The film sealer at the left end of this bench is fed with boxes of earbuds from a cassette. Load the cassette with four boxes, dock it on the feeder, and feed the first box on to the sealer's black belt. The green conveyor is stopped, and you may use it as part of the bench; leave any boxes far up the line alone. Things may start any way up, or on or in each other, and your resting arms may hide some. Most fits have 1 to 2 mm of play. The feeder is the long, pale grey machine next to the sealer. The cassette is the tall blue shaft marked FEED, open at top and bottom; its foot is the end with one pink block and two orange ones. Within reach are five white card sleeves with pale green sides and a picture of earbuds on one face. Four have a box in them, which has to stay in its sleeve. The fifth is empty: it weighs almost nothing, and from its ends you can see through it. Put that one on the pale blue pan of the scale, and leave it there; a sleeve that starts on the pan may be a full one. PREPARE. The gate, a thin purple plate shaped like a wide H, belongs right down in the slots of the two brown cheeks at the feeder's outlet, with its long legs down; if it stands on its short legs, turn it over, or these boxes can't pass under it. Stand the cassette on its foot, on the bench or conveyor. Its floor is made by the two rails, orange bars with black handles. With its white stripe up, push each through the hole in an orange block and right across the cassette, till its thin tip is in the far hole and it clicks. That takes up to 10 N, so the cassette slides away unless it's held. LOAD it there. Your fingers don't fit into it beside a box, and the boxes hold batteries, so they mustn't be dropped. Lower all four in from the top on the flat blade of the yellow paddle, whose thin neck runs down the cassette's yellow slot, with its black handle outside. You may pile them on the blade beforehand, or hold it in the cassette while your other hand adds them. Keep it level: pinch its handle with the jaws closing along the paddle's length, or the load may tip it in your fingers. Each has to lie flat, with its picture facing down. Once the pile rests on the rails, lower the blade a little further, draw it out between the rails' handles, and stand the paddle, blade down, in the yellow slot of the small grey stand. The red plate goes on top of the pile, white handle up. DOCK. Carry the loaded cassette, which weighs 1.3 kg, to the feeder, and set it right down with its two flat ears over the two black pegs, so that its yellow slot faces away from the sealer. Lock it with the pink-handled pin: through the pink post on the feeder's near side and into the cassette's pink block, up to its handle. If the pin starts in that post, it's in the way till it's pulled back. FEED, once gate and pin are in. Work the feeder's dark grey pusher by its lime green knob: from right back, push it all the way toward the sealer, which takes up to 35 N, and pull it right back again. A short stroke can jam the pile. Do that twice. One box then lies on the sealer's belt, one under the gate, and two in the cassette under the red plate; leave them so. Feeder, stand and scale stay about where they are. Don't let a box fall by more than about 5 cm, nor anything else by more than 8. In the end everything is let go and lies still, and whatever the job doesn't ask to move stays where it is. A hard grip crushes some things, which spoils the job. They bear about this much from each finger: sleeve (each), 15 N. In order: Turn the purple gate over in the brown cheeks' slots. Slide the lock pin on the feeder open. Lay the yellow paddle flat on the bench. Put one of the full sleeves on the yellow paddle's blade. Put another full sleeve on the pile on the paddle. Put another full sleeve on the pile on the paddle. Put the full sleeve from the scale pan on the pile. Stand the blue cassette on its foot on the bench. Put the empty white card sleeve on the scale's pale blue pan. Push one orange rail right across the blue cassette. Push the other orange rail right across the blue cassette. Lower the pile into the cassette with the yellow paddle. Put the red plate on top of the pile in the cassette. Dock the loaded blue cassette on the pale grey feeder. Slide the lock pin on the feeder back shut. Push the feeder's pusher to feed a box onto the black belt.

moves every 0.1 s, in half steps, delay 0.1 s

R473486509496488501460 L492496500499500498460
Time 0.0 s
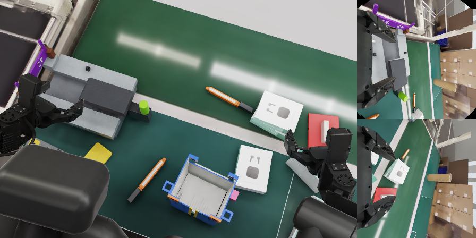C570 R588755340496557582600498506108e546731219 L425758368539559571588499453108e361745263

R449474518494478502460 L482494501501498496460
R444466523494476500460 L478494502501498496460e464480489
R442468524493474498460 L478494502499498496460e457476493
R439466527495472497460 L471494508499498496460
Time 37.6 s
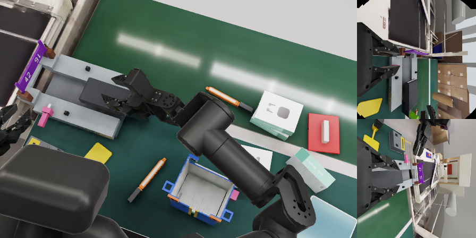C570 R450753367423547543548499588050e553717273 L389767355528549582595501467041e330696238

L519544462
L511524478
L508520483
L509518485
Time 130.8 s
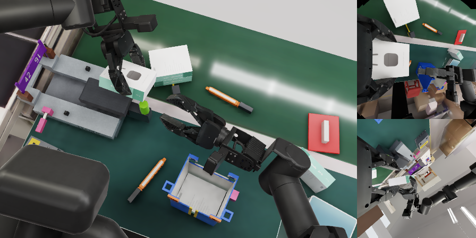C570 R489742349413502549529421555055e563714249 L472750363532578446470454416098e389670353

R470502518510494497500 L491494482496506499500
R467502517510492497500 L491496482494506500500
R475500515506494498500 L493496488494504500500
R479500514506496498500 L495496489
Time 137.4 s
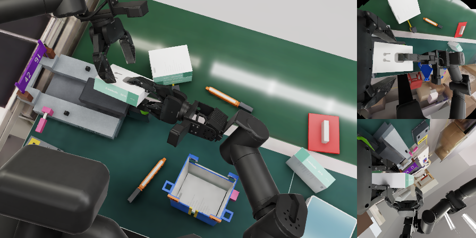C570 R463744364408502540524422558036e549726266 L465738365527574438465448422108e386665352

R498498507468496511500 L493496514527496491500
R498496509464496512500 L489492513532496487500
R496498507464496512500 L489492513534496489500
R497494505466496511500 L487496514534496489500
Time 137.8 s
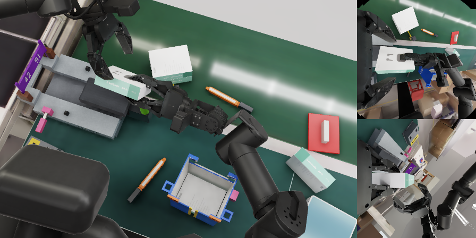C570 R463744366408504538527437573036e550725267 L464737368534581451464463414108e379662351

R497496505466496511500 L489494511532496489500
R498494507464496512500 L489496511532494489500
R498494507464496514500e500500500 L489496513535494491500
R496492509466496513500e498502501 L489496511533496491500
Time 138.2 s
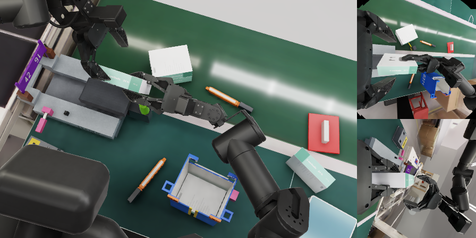C570 R463744367406506534530465589036e551723267 L462737372543587477466491406108e365660346

R495490512466498513500 L488496509532496489500
R494488510466498513500 L488498509532494489500
R497486511466496513500 L486498510532494489500
R501490512466496513500 L489498511533496491500
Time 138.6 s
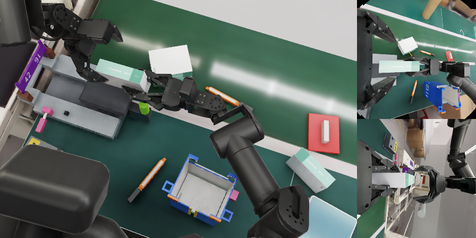C570 R463744369405506531531492595036e551723269 L460736375551586500470517406108e355661342

R500490516466498513500 L487498512533496491500
R500490516466498513500 L488500509532496489500
R498488517466496513500 L486502510532494489500
R499488521466498513500 L486504510531494492500
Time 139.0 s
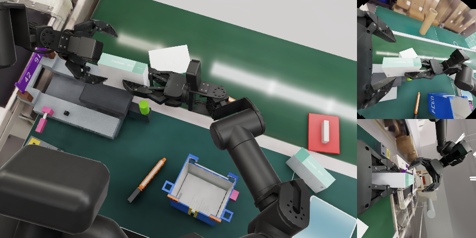C570 R463743371404505528528520594036e551721272 L459735379558579522476542413108e347664337

R500488523466498513500 L486504508531494492500
R499488521466498513500 L490506503517498495500
R500488523466498513500 L493510496
R500488523466498513500e481498530 L496504501
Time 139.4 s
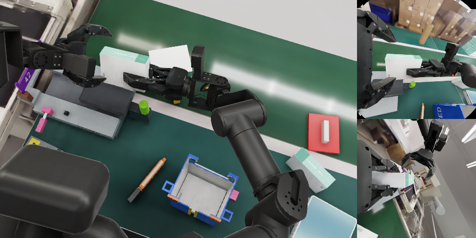C570 R463743375403503526524546585036e549719277 L457735380561571536481557420108e342668334

R498488525466498511500e478498533
R498484523468498513500
R497484521474498511500
R499488519477500508500
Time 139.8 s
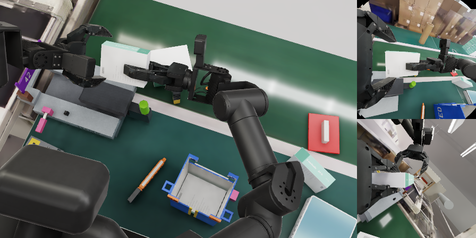C570 R463742379403502524519568571036e546718283 L457735380561571536480557421108e342668334

R496488518479500508500
R496490518479498508500
R496490518479498508500
R497490513487498506500
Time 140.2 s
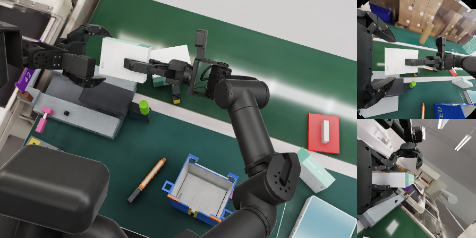C570 R463742382403501523515579559036e543716288 L457735380561571536480557420108e342668334

R497492505
R496494501
R496496499
R496496499
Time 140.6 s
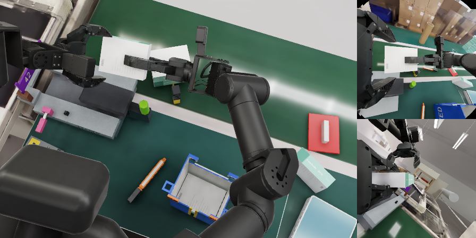C570 R463741383403500523513582556036e541715290 L457735380561571536480557420108e342668334

R496496501
R498496501
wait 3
L504502501
L509506504499500498500
L513506503
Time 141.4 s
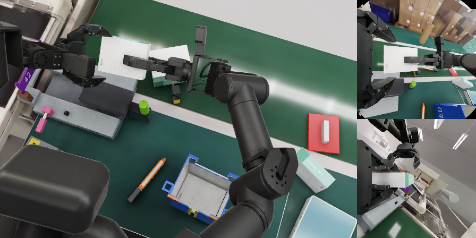C570 R463741383403500522513582556036e541715290 L457736381561571536481557420108e342668334

L513508503
L513506503499500498500
L514506505
L509504504
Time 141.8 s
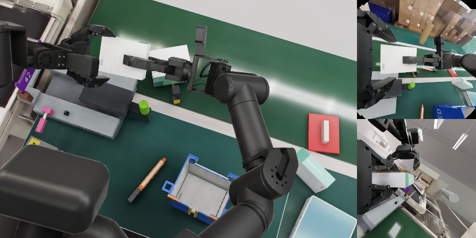C570 R463741383403500522513582556036e541715290 L459737382561570536481557420108e344668335

L511504501
L511506503
L511508503
L511508503
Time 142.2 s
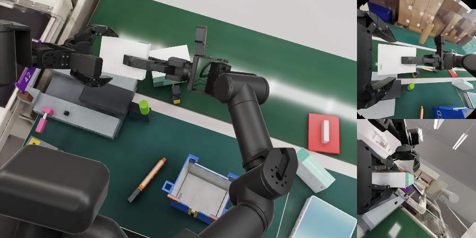C570 R463741383403500522513582556036e541715290 L461739382562570536482557420108e345668337

L511508503
L511508503
L512508505
L512510505
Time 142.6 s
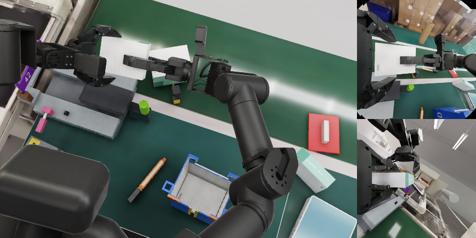C570 R463741383403500522513582556036e541715290 L463741383561570536482557420108e347669338

L509508504
L509508502
L511508503
L511510503
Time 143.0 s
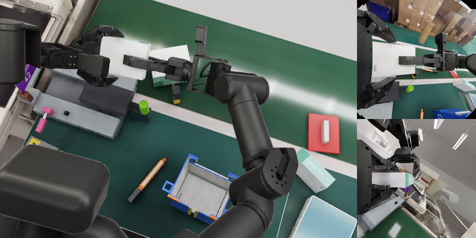C570 R463741383402500522513582556036e541715290 L464742384562570536482557420108e349669340

L511510503
L509510504
L511510503
L509510504
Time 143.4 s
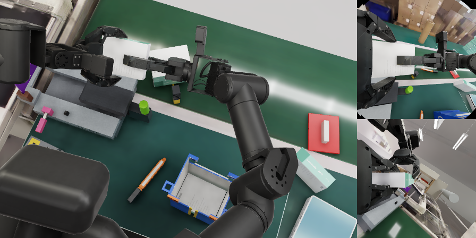C570 R463741383402500522513582556036e541715290 L466744385562570536482557420108e351670341

L511510503
L509508504
L506504500
hold
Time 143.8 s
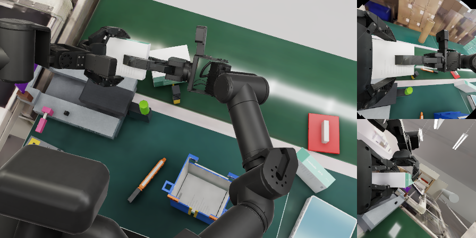C570 R463741383402500522513582556036e541715290 L467746386562570536482557420108e353671342

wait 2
L502498499499500498495
L502498499499500498495
L498500501500500500495
L499500502500500500492
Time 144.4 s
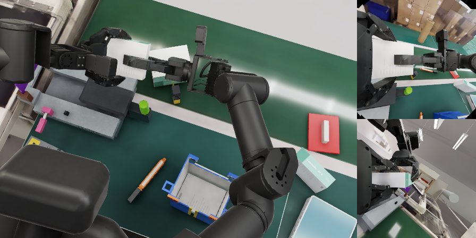C570 R463741383403500522513582556036e541715290 L468746386562570536482557420105e353671342

L499500502500500500492
L498500501500500500492
L500500500500500500494
hold
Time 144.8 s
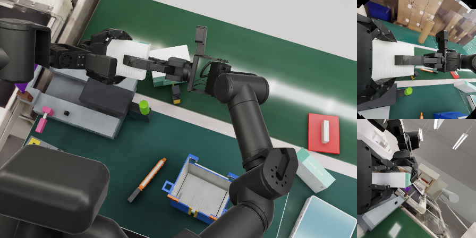C570 R463741383402500522513582556036e541715290 L468746386562570536482557420098e353671342

hold
hold
L499500498500500500506
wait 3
R502502499500500500527
R504504499499500498527
R515506496498502499522
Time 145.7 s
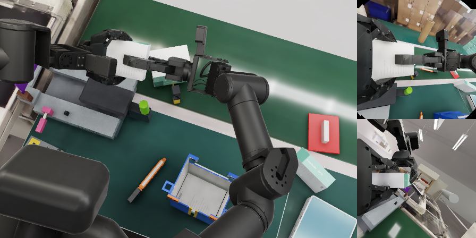C570 R463740383402499522512582556048e541715290 L468746386562570536482557420098e353671342

R527506493498500499508
R533508491
R531510492
R548510487 L501496504
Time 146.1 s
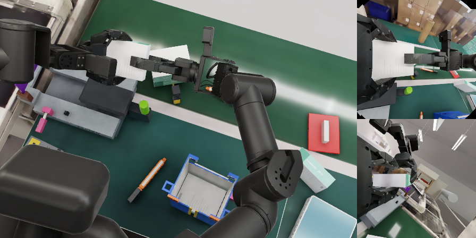C570 R468740382403499522512582556062e543714289 L467746386562570536482557420098e353671342

R566508482 L503496503
R557510487 L503496503
R548518479501502489500 L508512508492494500500
R551526466501500481500 L514526515484490500500
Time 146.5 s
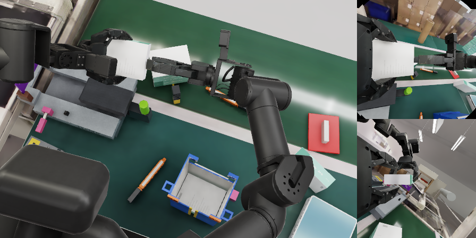C570 R478740379403500523513582556062e548712286 L468746386562570535482556419098e353671343

R561530459502500477500 L517532518482488501500
R561526459502500477500 L517532516482488501500
R561522459505500478500 L519532516482488503500
R562522461503500479500e530490457 L517534516480488503500
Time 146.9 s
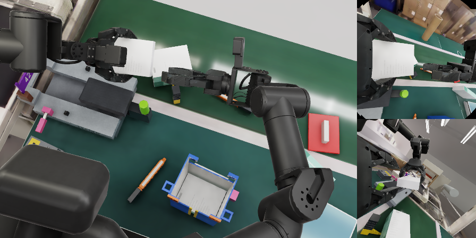C570 R490744372404514523525577558062e556708278 L471752389559575531489545412098e360672346

R562522461503500479500e527492460 L519534516480488501500
R562520463503500481500 L517534518482486501500
R564522462503498479500 L517534516482486501500
R562522463503498479500 L517534516482488501500
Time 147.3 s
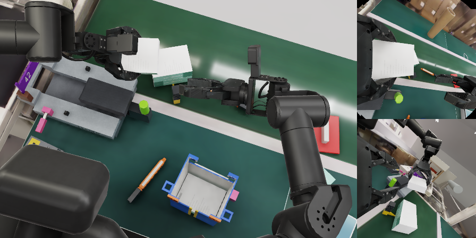C570 R501747366406525524535572560062e561706270 L474757392556579526496534406098e366674349

R562522463503500479500 L517534516480488501500
R564522462501500479500 L517532516480488501500
R564522462501500481500 L517534518482486503500
R563520465503500481500 L515536519480486503500
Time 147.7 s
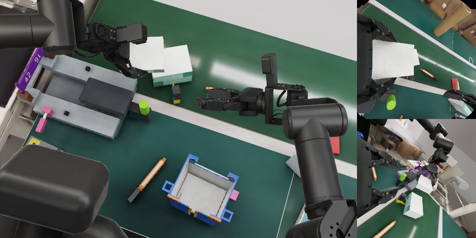C570 R516751358411539524545564562062e566701262 L478764396553583520506520402097e375678352

R559520466503500481500 L516536514480488501500
R561522463501500481500 L515534519482486501500
R562524463501500481500 L517534516482486501500
R564526462501500481500e509492463 L518534514482488501500
